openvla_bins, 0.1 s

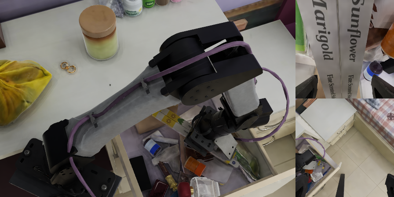R 412 -34 477, 18 3 98, 91 37 -18, 90. L 125 98 923, -32 28 91, -50 76 -41, 63. Camera 716, 1 -47 -88

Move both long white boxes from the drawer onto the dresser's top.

128 128 128 128 128 128 255 128 128 128 128 128 128 178
